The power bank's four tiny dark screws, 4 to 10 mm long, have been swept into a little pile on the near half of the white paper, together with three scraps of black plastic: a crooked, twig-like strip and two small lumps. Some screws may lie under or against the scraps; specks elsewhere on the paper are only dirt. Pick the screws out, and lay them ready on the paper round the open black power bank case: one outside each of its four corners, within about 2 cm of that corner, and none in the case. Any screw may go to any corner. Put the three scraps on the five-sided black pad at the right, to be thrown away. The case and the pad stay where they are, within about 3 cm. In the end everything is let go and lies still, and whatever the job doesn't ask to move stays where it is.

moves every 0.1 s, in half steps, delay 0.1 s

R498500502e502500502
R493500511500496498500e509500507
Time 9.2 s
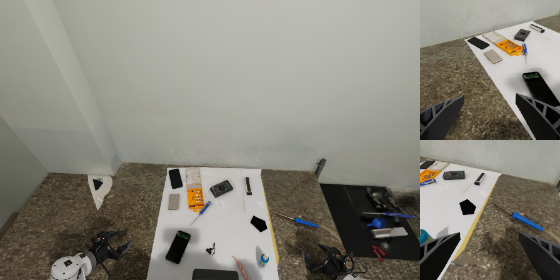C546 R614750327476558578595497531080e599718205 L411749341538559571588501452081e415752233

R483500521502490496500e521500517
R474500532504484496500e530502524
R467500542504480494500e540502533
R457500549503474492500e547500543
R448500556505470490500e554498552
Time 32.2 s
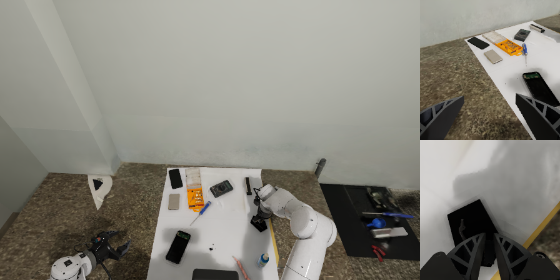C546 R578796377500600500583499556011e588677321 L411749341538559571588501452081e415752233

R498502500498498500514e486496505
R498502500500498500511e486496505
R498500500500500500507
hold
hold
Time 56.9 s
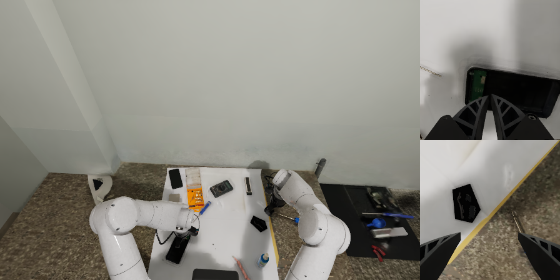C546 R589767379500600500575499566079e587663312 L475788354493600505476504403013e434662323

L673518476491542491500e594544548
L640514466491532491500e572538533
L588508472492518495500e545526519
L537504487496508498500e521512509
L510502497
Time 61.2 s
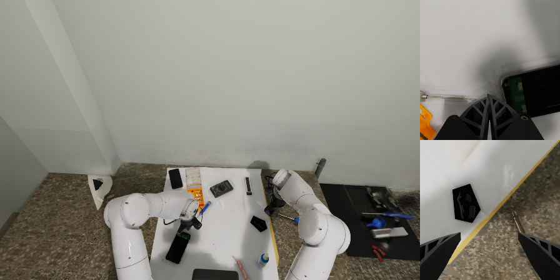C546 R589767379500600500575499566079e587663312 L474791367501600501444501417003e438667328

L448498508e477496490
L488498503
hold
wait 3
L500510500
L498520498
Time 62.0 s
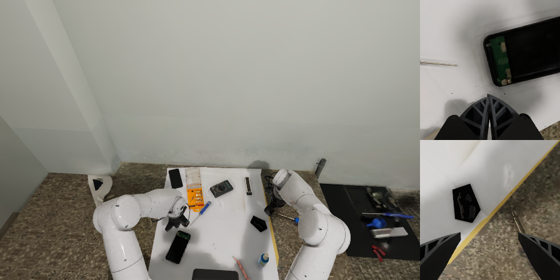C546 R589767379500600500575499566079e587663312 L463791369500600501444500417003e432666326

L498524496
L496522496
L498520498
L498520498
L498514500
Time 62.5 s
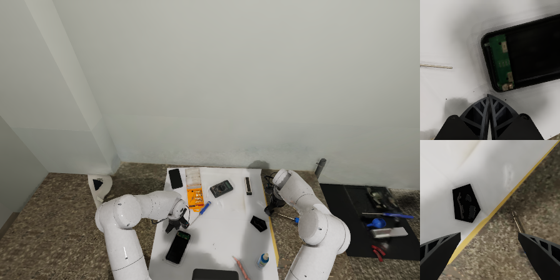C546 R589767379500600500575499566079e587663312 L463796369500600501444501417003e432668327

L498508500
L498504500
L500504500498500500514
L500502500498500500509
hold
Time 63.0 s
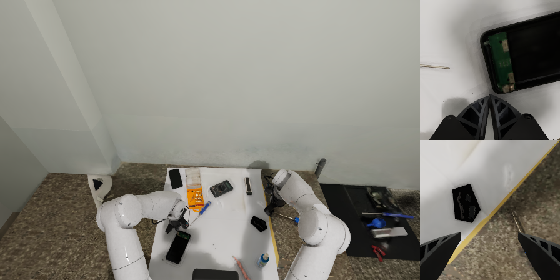C546 R589767379500600500575499566079e587663312 L463797369500600500444500417011e432669328

hold
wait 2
L500492498
L500482498
L500468502
L500462502
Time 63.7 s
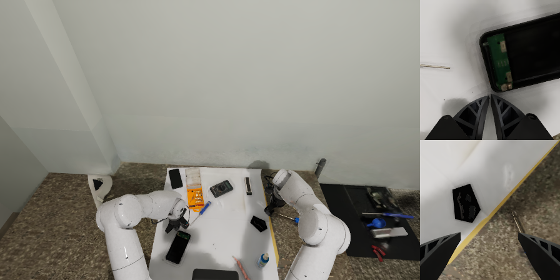C546 R589767379500600500575499566079e587663312 L463796368500600499444499417013e432669328

L500476502
L500492502
hold
hold
L524496498502510500500e512496503
L584490490504534500500e547490511
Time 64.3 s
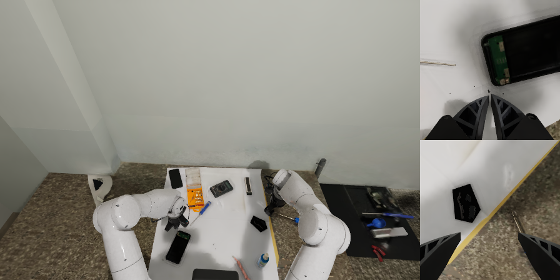C546 R589767379500600500575499566079e587663312 L463791369500600500443500418013e434666326

L658488467504562502500e593486517
L700494432502580502500e624488519
L701506394498584500500e631496511
L662514382496572500500e614502502
L600514409496548502500e578504499
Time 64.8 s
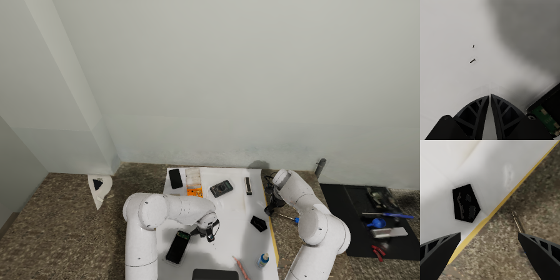C546 R589767379500600500575499566079e587663312 L503789354501600502408501461013e454663329

L539508457498522502500e534504500
L509502489
hold
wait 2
L502510494
L503520490
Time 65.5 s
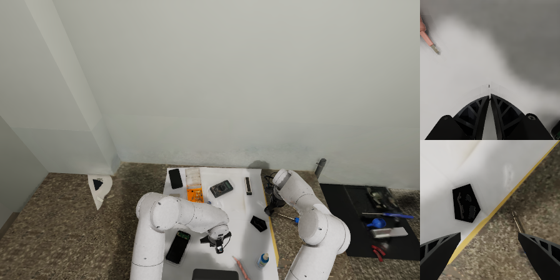C546 R589767379500600500575499566079e587663312 L512791346500600500403500476013e463664329

L503522488
L500520494
L498520498
L498520500
L498516500
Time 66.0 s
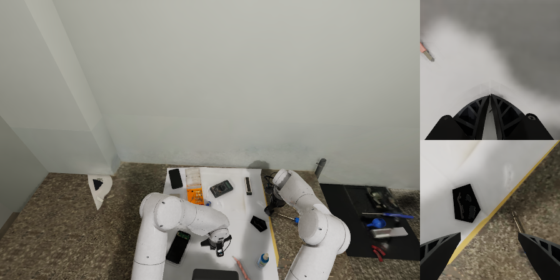C546 R589767379500600500575499566079e587663312 L513796344500600500403500476013e465667330

L498510502
L500506502
L500504502500498500495
L500502502500498500495
L498500504500500500495
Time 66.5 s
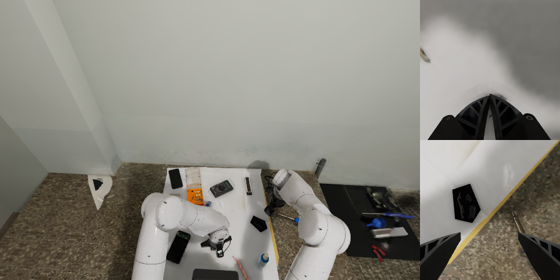C546 R589767379500600500575499566079e587663312 L513797344500600500403500476008e466668331

L498500502500500500495
hold
hold
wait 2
L498490502
L498480502
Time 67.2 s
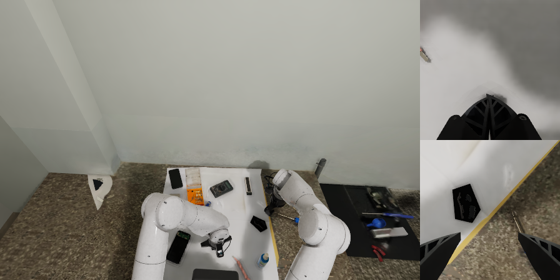C546 R589767379500600500575499566079e587663312 L513797344500600500403500476001e466668331

L500468502
L502460500
L502472502
L504488502
hold
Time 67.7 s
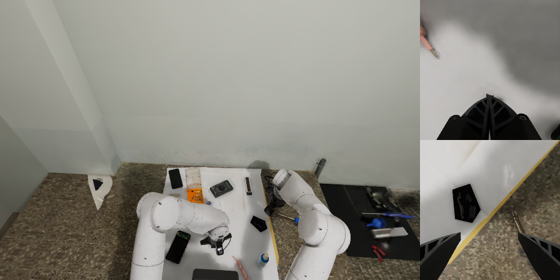C546 R589767379500600500575499566079e587663312 L512791344500600500403500476001e463664328

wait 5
L482500501500498502500e490496499
L438500502502494504500e467486492
L384500498503488508500e439474484
L350498480501482508500e414468476
L346498453498478504500e401468467
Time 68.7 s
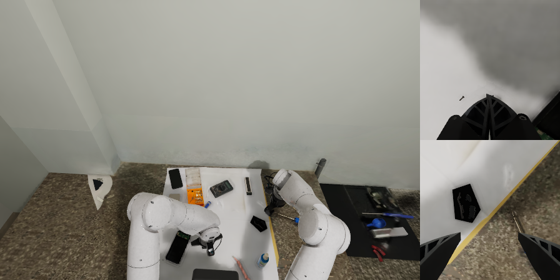C546 R589767379500600500575499566079e587663312 L497791343496600500404496471001e455661326

L365498427494478500500e399472459
L396498413492482497500e407480458
L432498421491486493500e423488463
L466498444494490494500e452494475
L488498479e479498489
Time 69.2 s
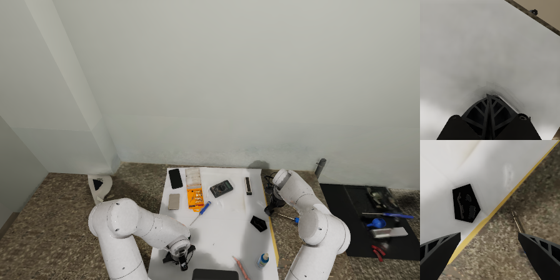C546 R589767379500600500575499566079e587663312 L470791325497600494410495457000e435656318

hold
hold
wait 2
L498510502
L500518502
L500522498
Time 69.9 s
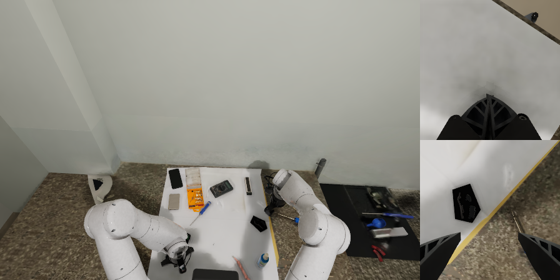C546 R589767379500600500575499566079e587663312 L469792324499600494410496456000e432656318

L498522496
L498520496
L498518498
L500512498
L500506498
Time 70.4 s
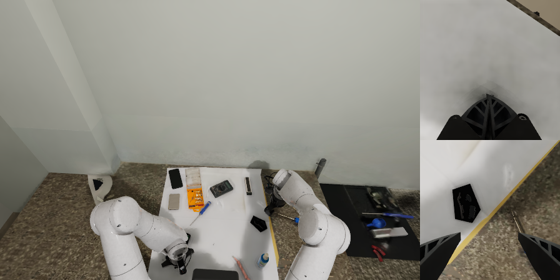C546 R589767379500600500575499566079e587663312 L469796323499600494410496456000e434659321

L500504500
L500502500500502500512
L500502500500502500512
L500502498500500500508
hold
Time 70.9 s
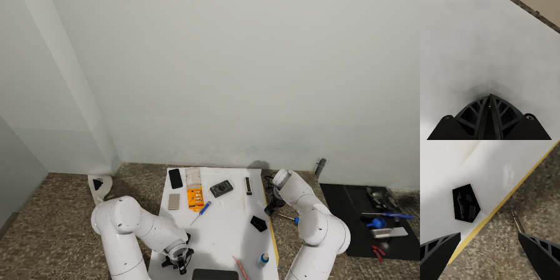C546 R589767379500600500575499566079e587663312 L469797324499600494410496456011e434660322

hold
hold
L498490498
L498480498
L500470502
L502464502
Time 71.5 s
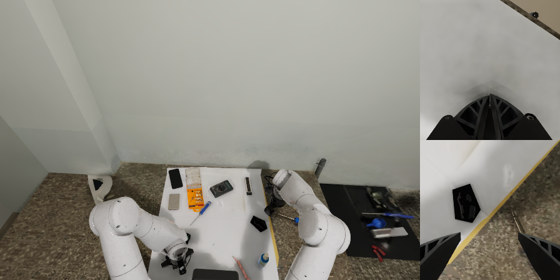C546 R589767379500600500575499566079e587663312 L469794323498600493410495456011e433658320

L502476504
L502490506
hold
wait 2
L511500513502508500500e508502505
L535502546504528496500e531504518
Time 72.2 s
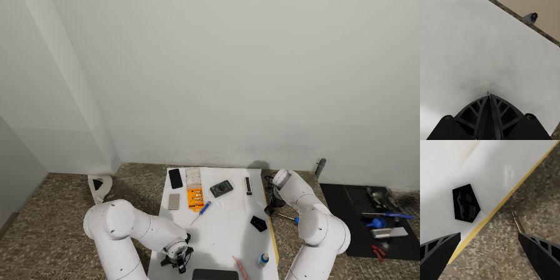C546 R589767379500600500575499566079e587663312 L469791324498600494410496457011e434656317

L570504581508552493500e558510532
L601504601510570495500e581518542
L629502593506582496500e595528545
L640502574504584498500e601534541
L636504553504574500500e595538533
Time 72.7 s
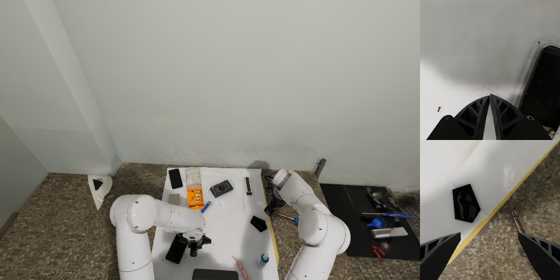C546 R589767379500600500575499566079e587663312 L492790344501600499401501512011e448659325

L614504530502560502500e576536525
L573504511500538502500e549524515
L532504502500514500500e522510504
L508502497
hold
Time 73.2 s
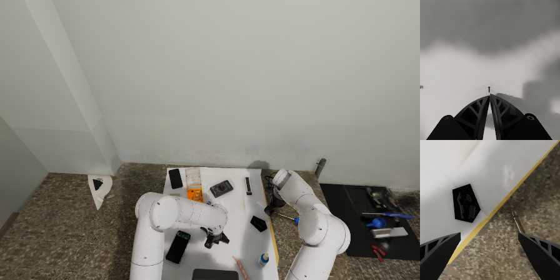C546 R589767379500600500575499566079e587663312 L511791350500600500412500547011e462665329

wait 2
L500512496
L497520492
L493522488
L495520492
L498520496
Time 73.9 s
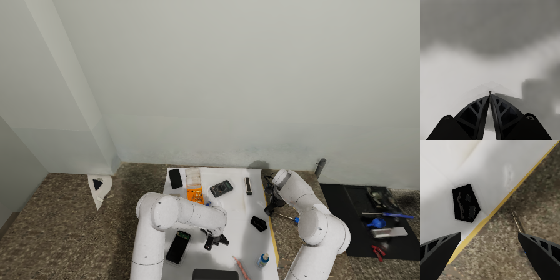C546 R589767379500600500575499566079e587663312 L511793349501600500412501547011e463666330

L500520498
L500518500
L500512500
L498506500
L500504500500500500495
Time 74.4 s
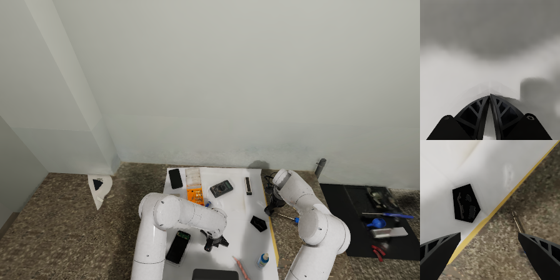C546 R589767379500600500575499566079e587663312 L511797348500600500412500547011e464669331

L500502500500500500495
L500502500500500500495
hold
hold
hold
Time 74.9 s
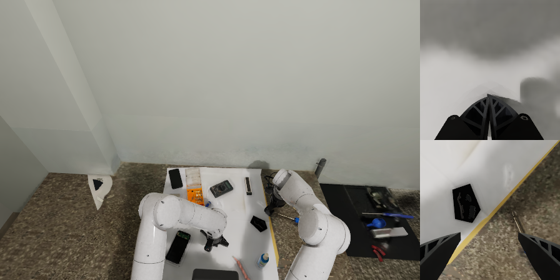C546 R589767379500600500575499566079e587663312 L511797349500600500412501547003e464668331

hold
L498492500500500502508
L498482500
L500466502
L502458500
L502470504
L502488504
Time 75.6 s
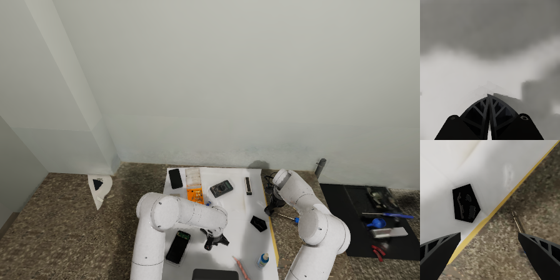C546 R589767379500600500575499566079e587663312 L510792348499600500412500547003e463665329

L500496500
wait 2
L491498511502500498500e492496499
L464498533504504498500e480492495
L428500555504508498500e468486494
L400500561502510500500e459484491
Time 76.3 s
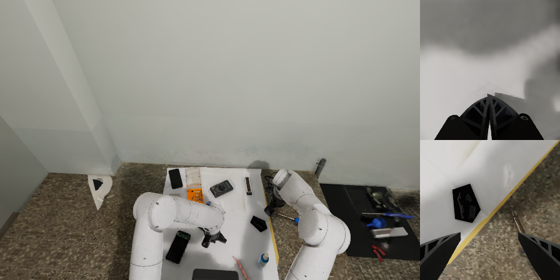C546 R589767379500600500575499566079e587663312 L506791353501600501413500550003e460663328

L385498552500508502500e457482489
L394494536498506502500e463484489
L427494517e475488490
L468496506e488494495
L494498500
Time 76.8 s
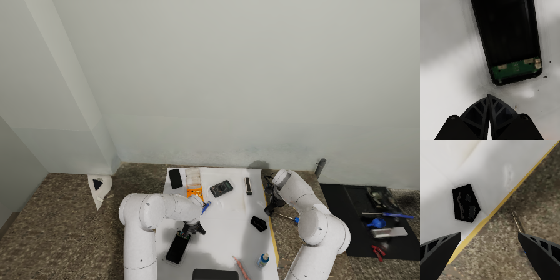C546 R589767379500600500575499566079e587663312 L484791361500600500417500556003e452660326

hold
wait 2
L498512500
L500524500
L498532496
L498532496
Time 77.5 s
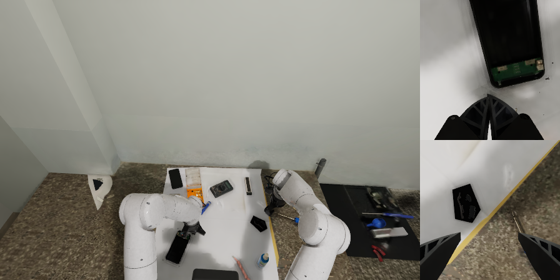C546 R589767379500600500575499566079e587663312 L484793362501600501417500555003e452662327

L498520498
L498510500
L498504500
L498504500498502502514
L498502500498502502509
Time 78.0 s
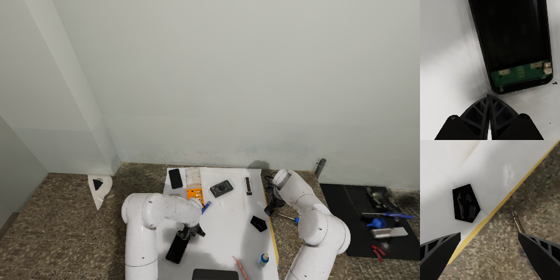C546 R589767379500600500575499566079e587663312 L484797361501600500417500555003e453664329

hold
hold
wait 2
L500492500
L500482500
L502452502502500500540
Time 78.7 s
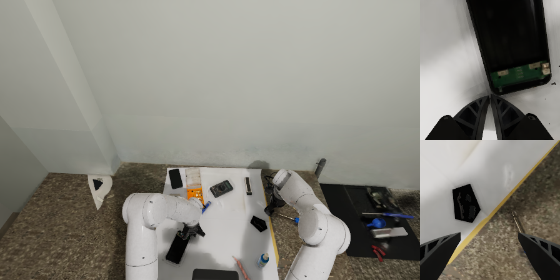C546 R589767379500600500575499566079e587663312 L483796361500600499417500556013e453663328

L502430500502500498540
L504420506502500498540
L502422506502498498534
L504426506502500498522
L502430506502500500509
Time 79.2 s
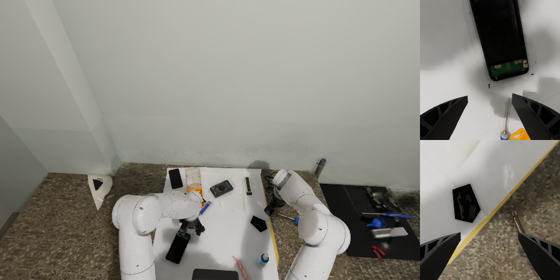C546 R589767379500600500575499566079e587663312 L483780361499600499417500556075e450654321

L504440506
L504446504
L502468504
L502488504
Le508496495
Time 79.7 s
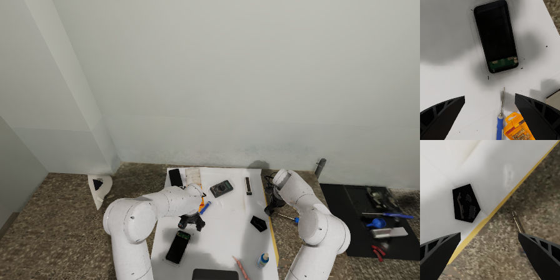C546 R589767379500600500575499566079e587663312 L483769361499600500417499556079e449648314

Le508496495
hold
hold
hold
hold
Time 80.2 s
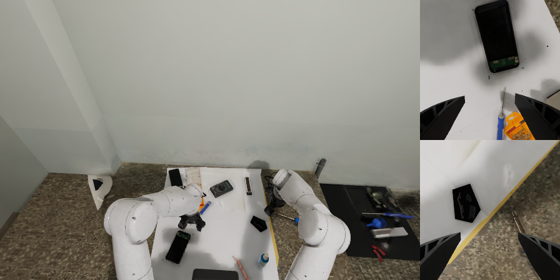C546 R589767379500600500575499566079e587663312 L483768361500600500417500556079e450648314

hold
hold
hold
hold
hold
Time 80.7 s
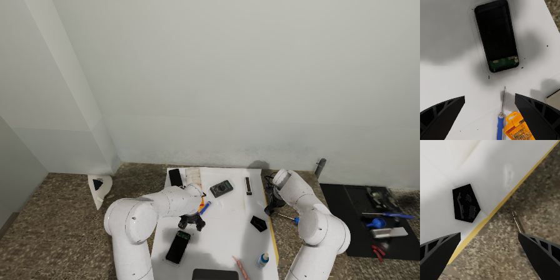C546 R589767379500600500575499566079e587663312 L483768361500600500417500556079e450648314

hold
hold
hold
hold
hold
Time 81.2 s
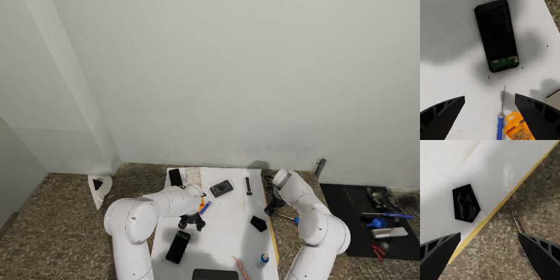C546 R589767379500600500575499566079e587663312 L483768361500600500417500556079e450648314

done
